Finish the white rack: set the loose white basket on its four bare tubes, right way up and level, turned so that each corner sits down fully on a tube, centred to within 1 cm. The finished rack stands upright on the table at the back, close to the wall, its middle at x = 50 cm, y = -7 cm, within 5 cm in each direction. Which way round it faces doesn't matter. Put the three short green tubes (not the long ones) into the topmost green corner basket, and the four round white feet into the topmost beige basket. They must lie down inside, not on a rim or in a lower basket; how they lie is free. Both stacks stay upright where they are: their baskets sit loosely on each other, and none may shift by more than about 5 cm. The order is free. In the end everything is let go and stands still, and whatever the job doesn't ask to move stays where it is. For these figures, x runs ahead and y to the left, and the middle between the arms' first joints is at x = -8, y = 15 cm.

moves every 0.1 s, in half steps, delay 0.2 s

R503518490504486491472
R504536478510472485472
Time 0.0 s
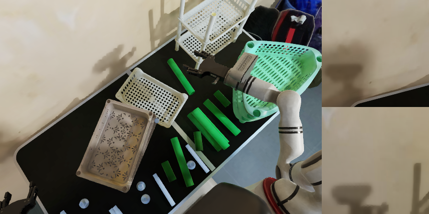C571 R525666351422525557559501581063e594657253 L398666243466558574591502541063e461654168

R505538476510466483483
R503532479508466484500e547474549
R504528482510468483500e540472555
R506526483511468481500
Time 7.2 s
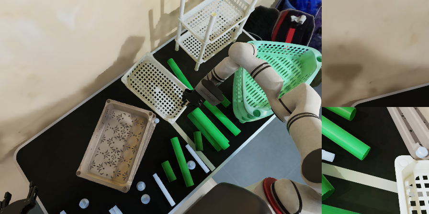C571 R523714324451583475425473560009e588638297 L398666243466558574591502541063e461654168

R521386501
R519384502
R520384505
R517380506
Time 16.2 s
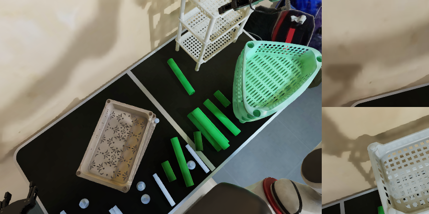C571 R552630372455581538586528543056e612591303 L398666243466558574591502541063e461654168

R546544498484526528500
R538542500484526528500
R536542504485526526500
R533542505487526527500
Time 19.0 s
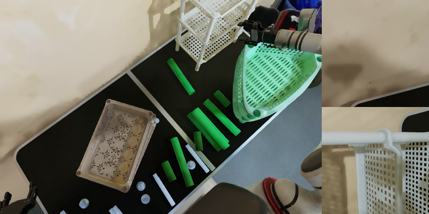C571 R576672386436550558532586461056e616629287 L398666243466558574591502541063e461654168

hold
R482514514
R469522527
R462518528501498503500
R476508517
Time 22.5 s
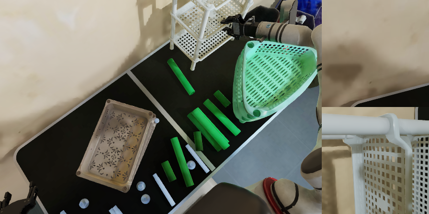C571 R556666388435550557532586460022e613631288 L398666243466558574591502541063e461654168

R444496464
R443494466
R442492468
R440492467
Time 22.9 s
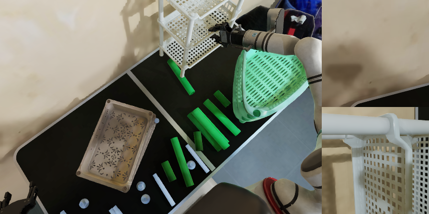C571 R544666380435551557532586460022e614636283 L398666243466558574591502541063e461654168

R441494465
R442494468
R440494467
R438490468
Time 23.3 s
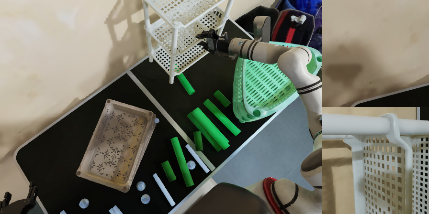C571 R533667372435551557532586460022e611640281 L398666243466558574591502541063e461654168

R434492466
R434492466
R434492466
R435494469
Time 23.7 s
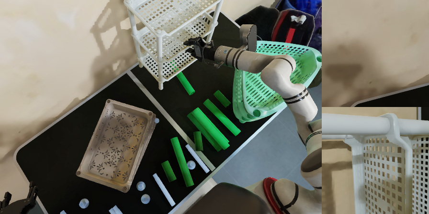C571 R523667366436551557532586460022e607644280 L398666243466558574591502541063e461654168

R434496466
R434494466
R433494468e437528488
R435494469e442524487
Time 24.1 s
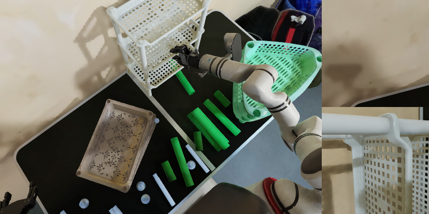C571 R510668359436551557533586460022e598649279 L398666243466558574591502541063e461654168

R441496470
R459492480
R467492486
R469492487
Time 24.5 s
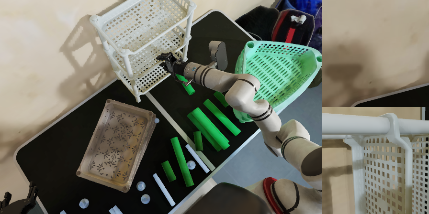C571 R497669352435551557533586460022e587654276 L398666243466558574591502541063e461654168

R471494486
R478494491e501494512
R481494493e507492517
R485490499
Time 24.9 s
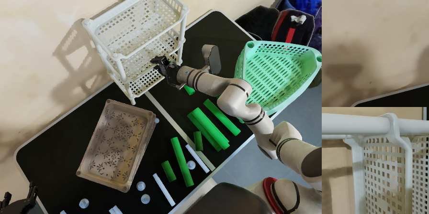C571 R493669349435551557533586461022e583655275 L398666243466558574591502541063e461654168

R485490499
R483492494
R483494494e501494512
R490494497e505494513
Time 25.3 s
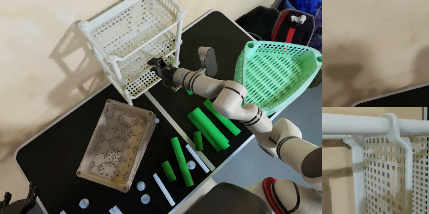C571 R490669348435551557532586461022e583654277 L398666243466558574591502541063e461654168

R497488505
R499488506
R498490504
R496490503
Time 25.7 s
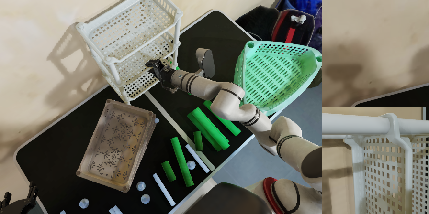C571 R488670347435551557532586460022e583654278 L398666243466558574591502541063e461654168

R496490503
R496490503
R496490503
R496490503
R497492501
R499494502
R499496502
hold
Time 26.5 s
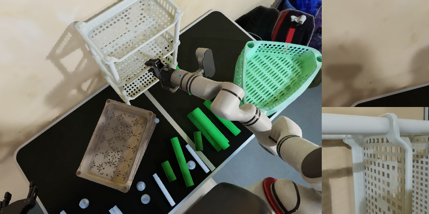C571 R488669347435550557532586461022e583654278 L398666243466558574591502541063e461654168

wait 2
R498514499
R498528499502500501490
R501538498502502501490
R500530500
R501520498e512500497
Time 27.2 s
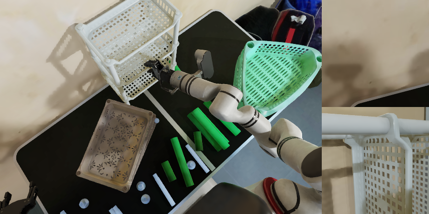C571 R487672347435549558532587462022e584654276 L398666243466558574591502541063e461654168

R501516498e514496502
R505516504
R503518504
R502518501
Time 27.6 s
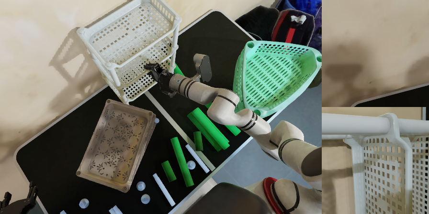C571 R487676347434548558531587463022e585655274 L398666243466558574591502541063e461654168

R503518499
R501514498
R501508498499500502533
R501504498499500502533
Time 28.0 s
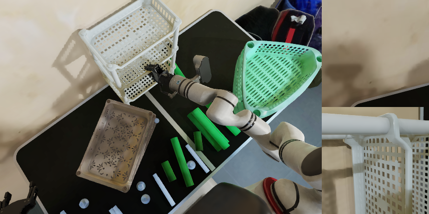C571 R487678347435548559531587463022e585655273 L398666243466558574591502541063e461654168

R504508497498500499526
R504510497497500496508
R504510497
R504508497
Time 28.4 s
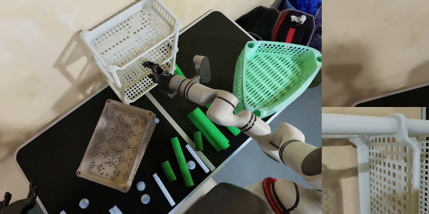C571 R487678348434547559530588463053e586655273 L398666243466558574591502541063e461654168

R504508497
R504508497
R504508497
R504508497
R504510497
R504506497
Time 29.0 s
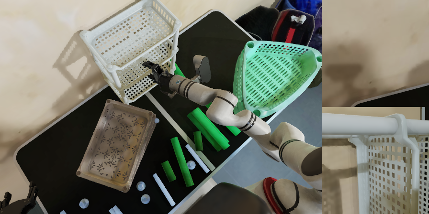C571 R487678348434547559530588463053e586655273 L398666243466558574591502541063e461654168

R503506499
R503506499
R503506499
R503506499
R503506499
R503504499
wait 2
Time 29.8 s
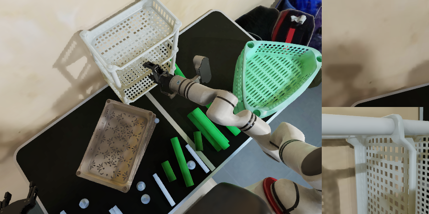C571 R487679347434548558531588463053e586655273 L398666243466558574591502541063e461654168

hold
R519488483
R539472465
R548470461
R540492453497494492494
R530508443496486485494
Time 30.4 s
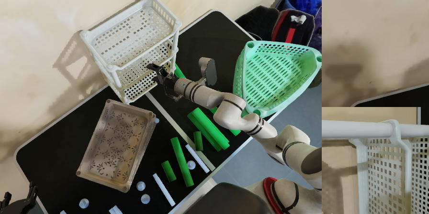C571 R492675343434548558531588463053e590655271 L398666243466558574591502541063e461654168

R516528443495480478500
R503542448494478475500
R495536446493474472500
R493530446493474472500
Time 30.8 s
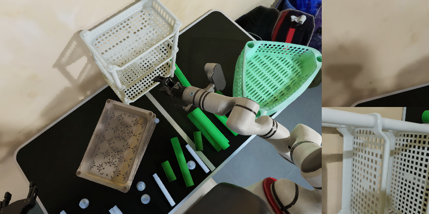C571 R497678331435558549545582464048e595653273 L398666243466558574591502541063e461654168

R494522444496474471500e467486546
R495516442496472471500e458486546
R495506437492472474500
R500504436493472472500
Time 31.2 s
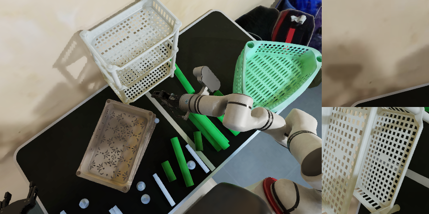C571 R497685321440572536565570470048e592649281 L398666243466558574591502541063e461654168

R507502435495474473500
R510502434496476476500
R513502435496476476500
R516500434496476476500
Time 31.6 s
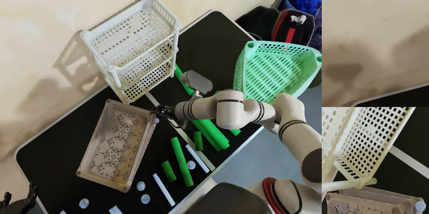C571 R497687307450584521582553481048e583645291 L398666243466558574591502541063e461654168

R520502436495476478500
R521504434493476477500
R512512437492476474500
R504514437493472472500
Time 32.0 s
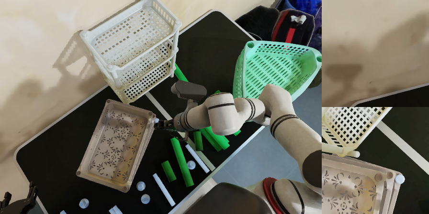C571 R502688292465593509594535497048e571640296 L398666243466558574591502541063e461654168

R501516434493472472500
R500518431493472472500
R500520431494472475500e434466499
R500520431493474477500e438464499
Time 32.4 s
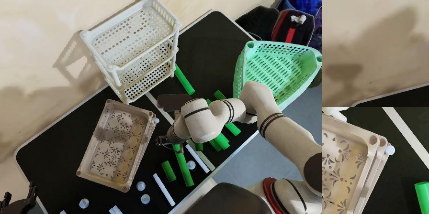C571 R505692279485599500598515513048e558636297 L398666243466558574591502541063e461654168

R501518438495478478500
R500518440495480482500
R499512455496486489500
R499512464497490492500e471478495
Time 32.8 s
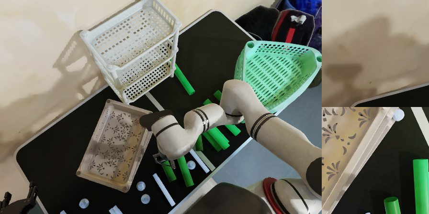C571 R506696268501600495596500527048e547632295 L398666243466558574591502541063e461654168

R500516467498490490500e472474498
R499512475499492493500
R500510478498494495500
R500508478498494495500
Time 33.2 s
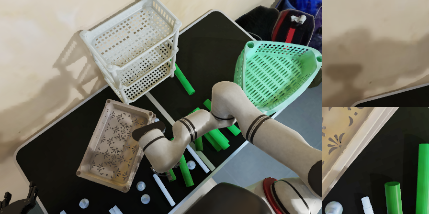C571 R506699259511599493593492536048e540629292 L398666243466558574591502541063e461654168

R498504486e485484499
R497506488499496497500e488482503
R496508494499496497500
R499510493
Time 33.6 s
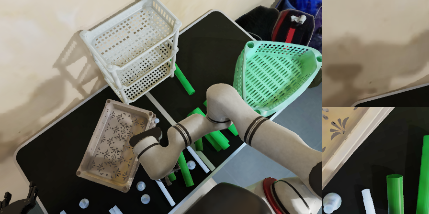C571 R507701256514599493591490540048e537628291 L398666243466558574591502541063e461654168

R501512489499496497500
R499508493
R495502496
R496500498e494488504
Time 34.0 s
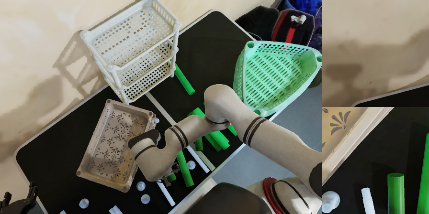C571 R507703255517598492590488541048e536627290 L398666243466558574591502541063e461654168

Re494488504
hold
hold
hold
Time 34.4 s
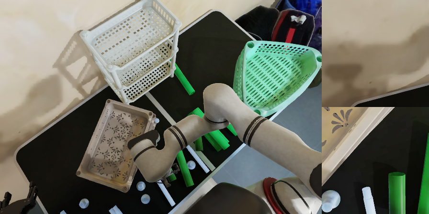C571 R507703255517598492590488542048e536626290 L398666243466558574591502541063e461654168

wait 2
R495524515
R492550531
R491558538
R493540523
R502534505
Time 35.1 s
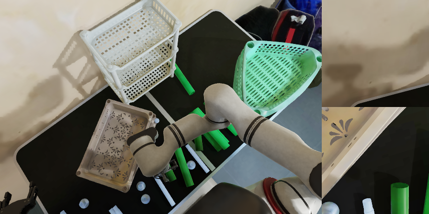C571 R505708258517598493590488543048e536627291 L398666243466558574591502541063e461654168

R506536496
R507536495e500504496
R504528495e498500499
R504520497
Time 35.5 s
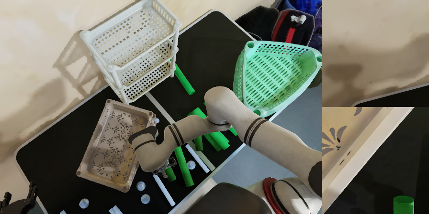C571 R505716261517598493590488542048e538630290 L398666243466558574591502541063e461654168

R503518499
R504518497
R504516497
R504516497
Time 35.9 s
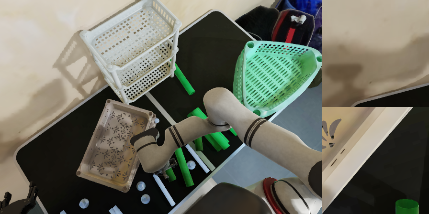C571 R506721261517598493590488542048e538630290 L398666243466558574591502541063e461654168

R504516497e496496500
R504510497e493490501
R498502499500500500460
R499500502500500500460
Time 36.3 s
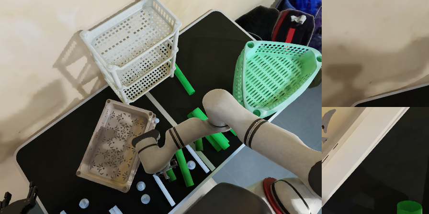C571 R507724260517598493590488542048e538631289 L398666243466558574591502541063e461654168

R500500500500500500466
R500500500500500500474
R500500500500500500474
R500500500500500500474
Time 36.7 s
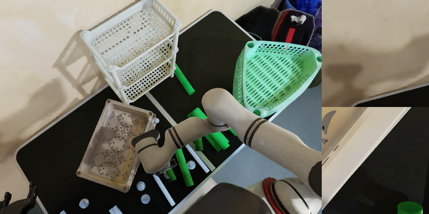C571 R507724260517598493590488542027e538629290 L398666243466558574591502541063e461654168

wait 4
R500470500
R500440500
R520416518
R541406535501498498490
R555408551
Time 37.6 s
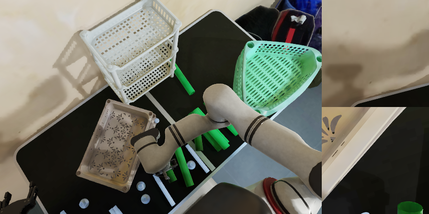C571 R507716260516598492590488542027e539626293 L398666243466558574591502541063e461654168

R559412553
R567420559503500499490
R572426562
R567444554502500496490
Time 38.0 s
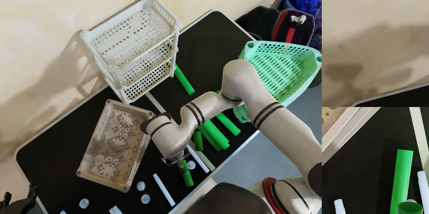C571 R518697268517598493589488544027e547617303 L398666243466558574591502541063e461654168

R557460547
R548466539e553482519
R552470540
R556474540
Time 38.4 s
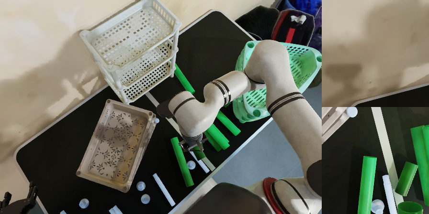C571 R529686277518598494589487544027e558610310 L398666243466558574591502541063e461654168

R556476540501500498490
R555480542
R557482543
R557484543
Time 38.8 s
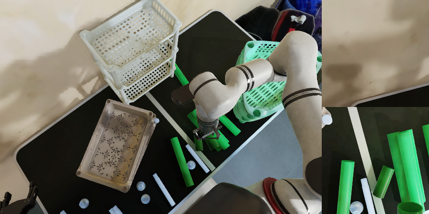C571 R539681285518598494588486545027e570606313 L398666243466558574591502541063e461654168

R557488543501500498490e566466496
R560490542e568466493
R558490541
R558494541502502496490
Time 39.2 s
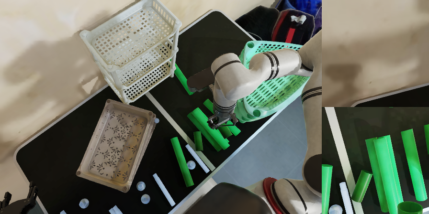C571 R552677295518598495587486547027e586601313 L398666243466558574591502541063e461654168

R559498544
R556498545
R559500544
R561502545501502498490
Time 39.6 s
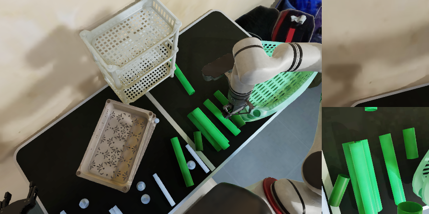C571 R562676303520598495587485547027e597597311 L398666243466558574591502541063e461654168

R559502544
R557504543
R559506544501500498490
R560506542
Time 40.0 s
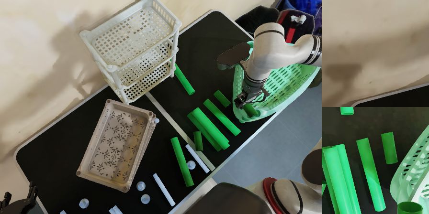C571 R574676313520598495586485548027e608594306 L398666243466558574591502541063e461654168

R558506541
R560508542
R558508541
R555510542
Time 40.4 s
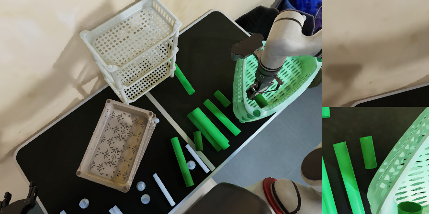C571 R586677322521598496586484549027e614592301 L398666243466558574591502541063e461654168

R557514543501500498490
R556514540
R555518538
R554524539
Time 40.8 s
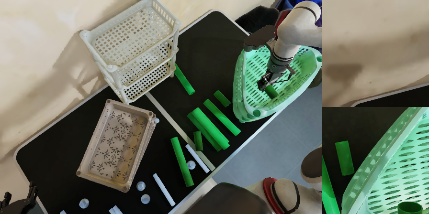C571 R597679331521598496585483549027e617592299 L398666243466558574591502541063e461654168

R553524537
R550528535
R550534535
R545534535501500498490
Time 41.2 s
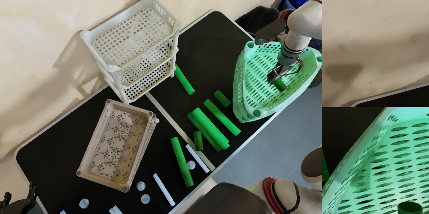C571 R608683339522598496586483549027e617594299 L398666243466558574591502541063e461654168

R534536530
R524534523
R519530516
R511518510
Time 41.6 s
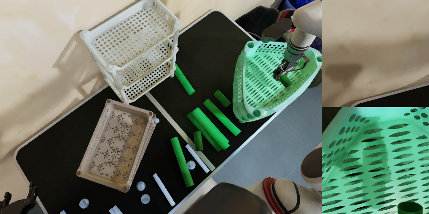C571 R618690346523597497585482549027e615599300 L398666243466558574591502541063e461654168

R507518508
R507520508
R506520505
R505516504
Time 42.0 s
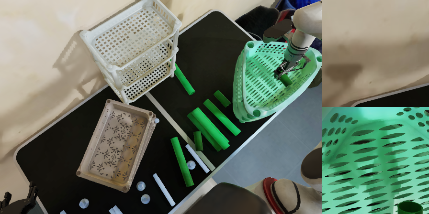C571 R621694349522597497585482549027e613602302 L398666243466558574591502541063e461654168

R505514504
R505514504
R505514504
R503514504
